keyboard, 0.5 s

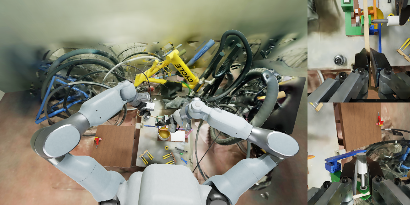R 12 886 290, -71 71 -5, -71 -70 6, 14. L -35 864 350, 36 93 -5, -10 -2 -99, 6. Camera 1187, -1 89 46, 100 1 0

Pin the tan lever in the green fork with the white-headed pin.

R> d1 w8 x2 L> x3
